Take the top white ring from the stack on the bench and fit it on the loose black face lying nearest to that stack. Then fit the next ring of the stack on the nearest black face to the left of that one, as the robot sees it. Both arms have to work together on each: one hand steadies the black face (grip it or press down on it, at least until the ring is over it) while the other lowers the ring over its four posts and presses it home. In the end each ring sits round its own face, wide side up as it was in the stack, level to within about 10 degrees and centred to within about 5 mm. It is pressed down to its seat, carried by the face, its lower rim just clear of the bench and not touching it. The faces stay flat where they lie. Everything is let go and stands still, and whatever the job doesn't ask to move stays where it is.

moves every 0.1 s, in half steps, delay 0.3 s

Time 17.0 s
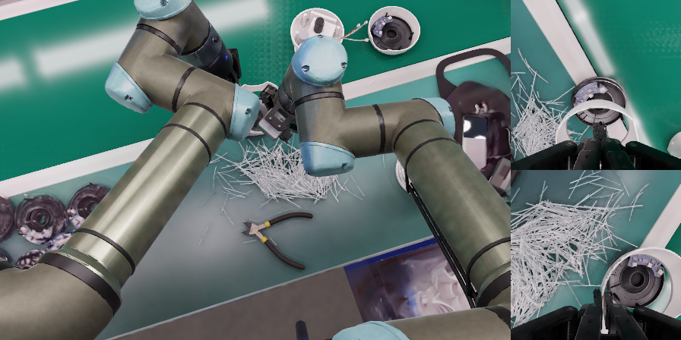C574 R508729345486598510426483565005 L488722356534594493521499598000

hold
hold
hold
R500502500 L510520500
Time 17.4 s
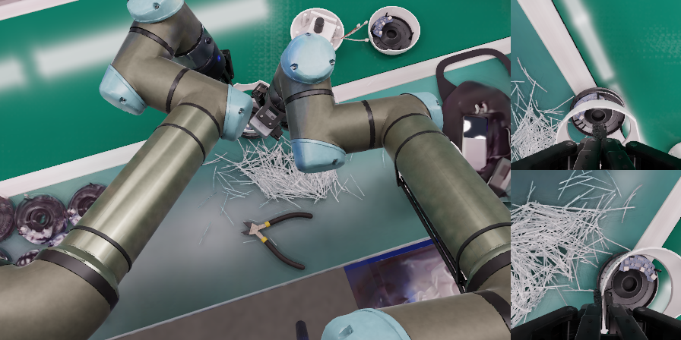C574 R506730346486599510426483564005 L485724357534594494519500598000

L523540498
R500504500500498500495 L541572497
R500506500 L550592494
R498508500 L543586495
R498508500 L531568495498502500500
R498506498 L513538496
R500504498 L507524497
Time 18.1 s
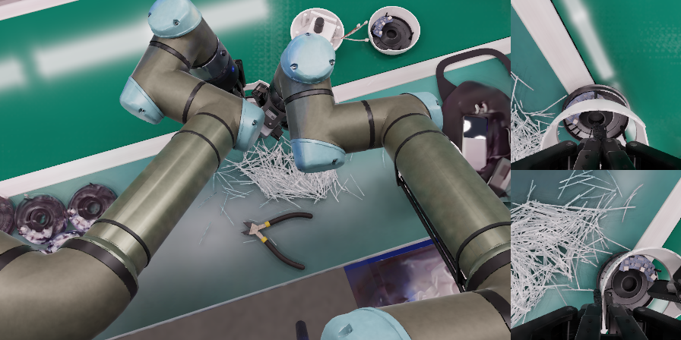C574 R506731347486598510425483564005 L492736357534594494519499598000

L502510498
L500512498
L500510498
L500508498
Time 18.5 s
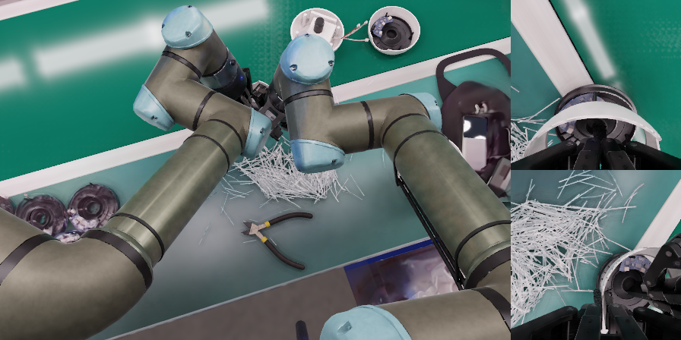C574 R505731347486598510425483564005 L495743356534594493520500598000

L500506498
L500504498
hold
hold
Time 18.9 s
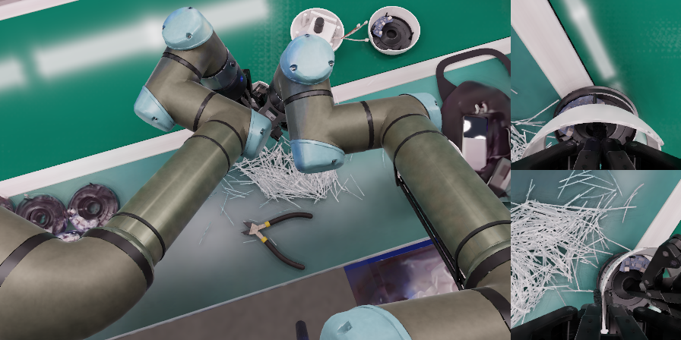C574 R505731347486599510425483564005 L495743356534594493520500598000

L500502498
L500504498
L502502500
hold
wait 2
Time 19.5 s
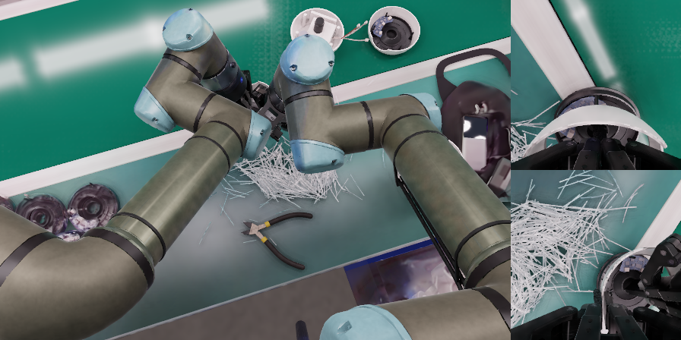C574 R505732346486599510425483564005 L495744356534594493520500598000

hold
R500504500500500498495
R500508500
R500514500
R500516500
R500518500
R500520500
R500518500
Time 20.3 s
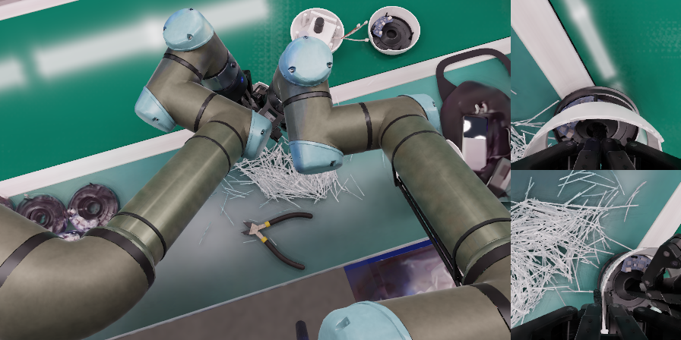C574 R506733347487599510425483564005 L495744356534594493520500598000

R500516500
R500512500 L496494499
R500510498 L494486501
R500508498 L492480501
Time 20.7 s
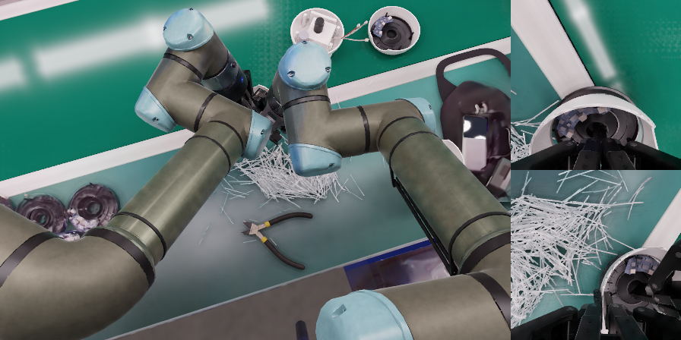C574 R506736347487599510425483564005 L495744356534594493520500598000

R500508500 L491476503
R500508500 L491476503
R500508500 L491476505
R500506500 L491476505
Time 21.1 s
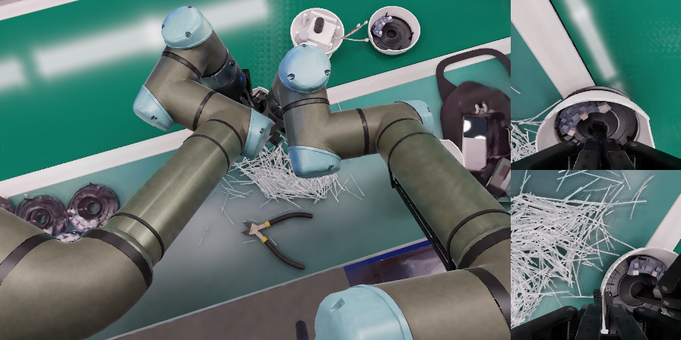C574 R506738346487599510425483564005 L494743356534594493520501598000

R500506500 L491476503
L491476503
R500502500 L491476503
L493484503
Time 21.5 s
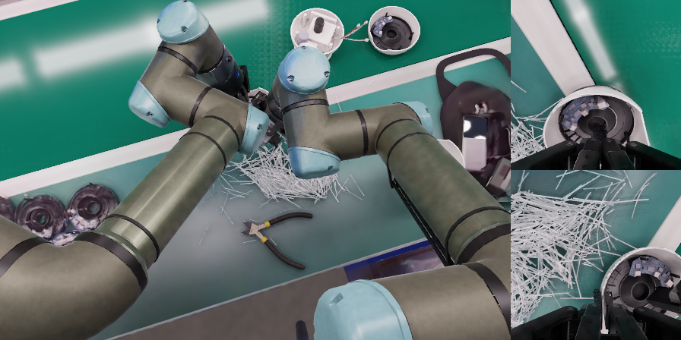C574 R506740347487599510425483564005 L493739356534594493520501598000

L498490502
L500496502
L500496502
hold
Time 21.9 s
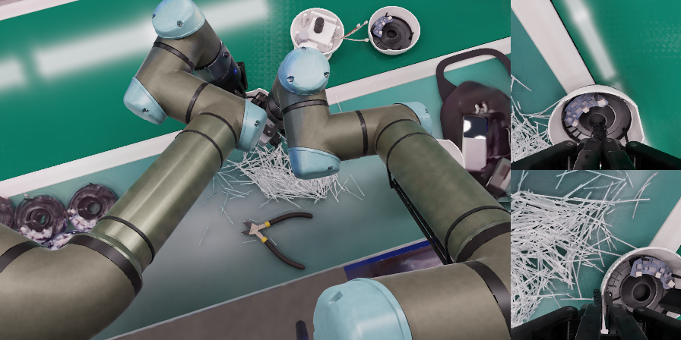C574 R506740346487599510425483564005 L492736357534594493520500598000

hold
R500502500
hold
R500504500
R500504498
R500506498
R498504498
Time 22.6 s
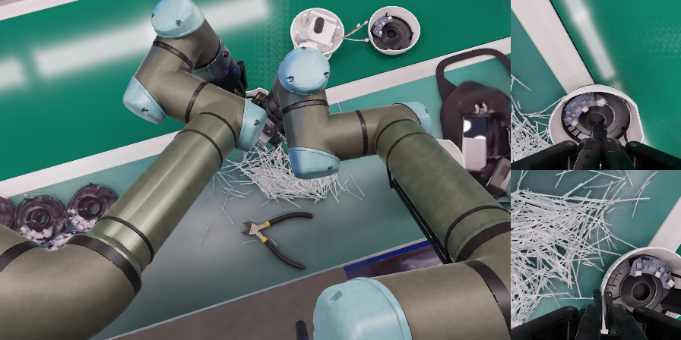C574 R506740347487599511425483564005 L492736357534594493520500598000

R498504498
R500500500
R500500500
hold
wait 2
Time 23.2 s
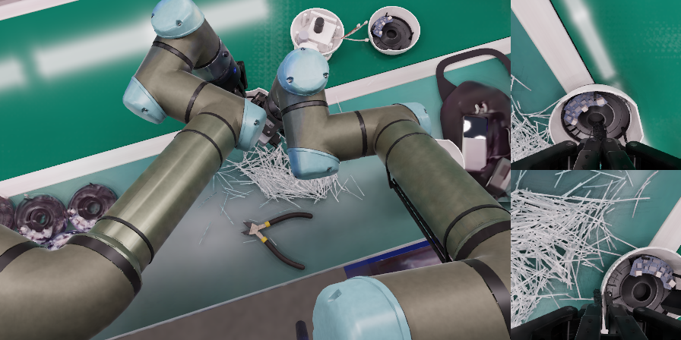C574 R505740347487599511425483564005 L492736357534594493520500598000

R500500500500500500514
R500500500500500500512
R500500500500500500512
hold
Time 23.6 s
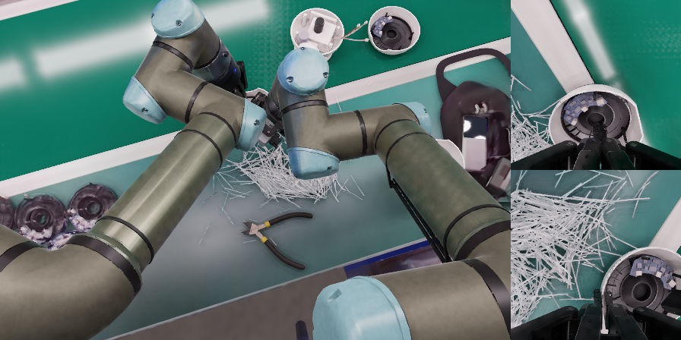C574 R505740347487599510425483564005 L492736357534594493520500598000

hold
hold
hold
hold
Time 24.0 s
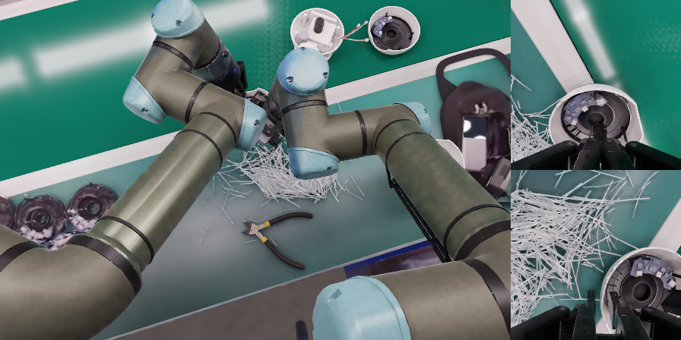C574 R505741347487599510425483564017 L492736357534594493520500598000

R502478498 L492478501
R505456495 L483456503
R524428490502494500500 L459434491500494500500
R543420487502490500500 L441432480500490500500
R585436480504472499500 L408456448500478502500
R612458475505460497500 L388482430498472502500
R635476470505448495500 L375500414498466502500
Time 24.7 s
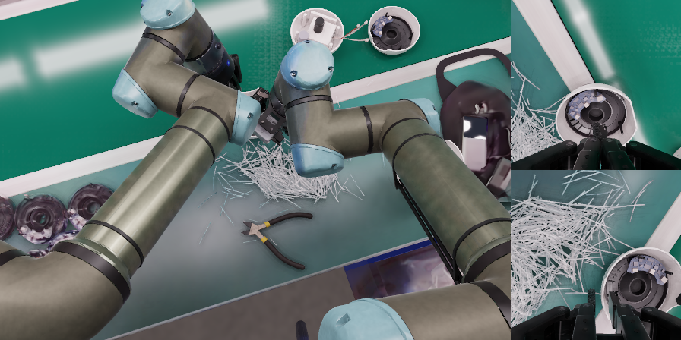C574 R508733345487599510424483562017 L488728356534594494518500598000

R637474471505450495500 L376498416500466500500
R637476469505450497500 L377498414500466500500
R637476471505450497500 L376500416500466500500
R635478470505450497500 L374500416500466500500
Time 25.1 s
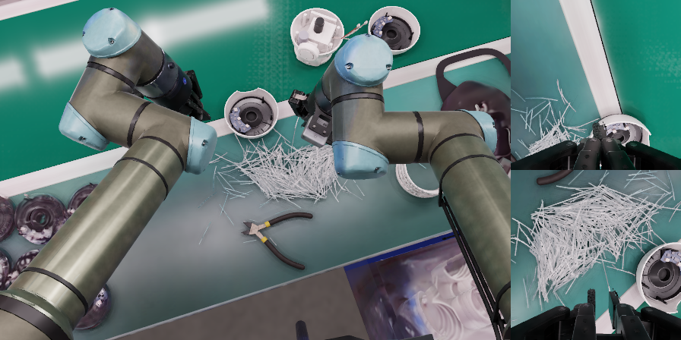C574 R528725341487599510410484541017 L468723344534594499501501600000

R637478471505450495500 L374500416500466500500
R637476469505450497505 L374498416500466500500
R637476471505448497505 L376500416500468502500
R637476471505448497505 L377500414500466502500
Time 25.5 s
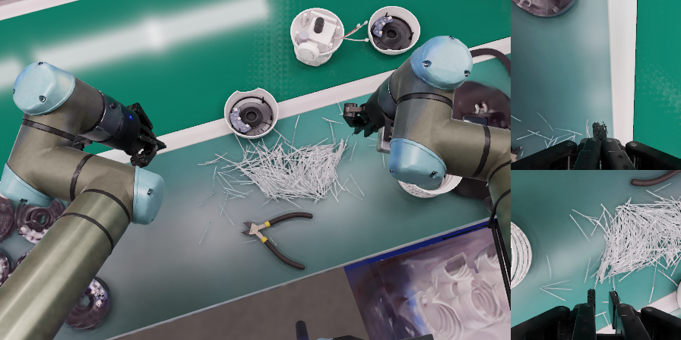C574 R555720335486599508401486507017 L443723327534594508477500597000

R637476473505450495500 L377500414500466502500
R633476472505452495500 L380500417500466500500
R626478473505454495500 L384500419500470500500
R597482480505464497500 L411500438500476500500
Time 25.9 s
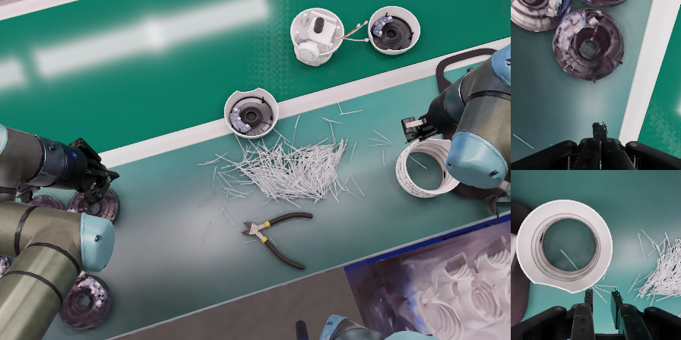C574 R580716330486599506404488475022 L421722312531594514457500590000

R569488486503476496500 L436500457500484500500
R532494493500490498500 L471504479498492500500
R515498496 L488504490
L501504496
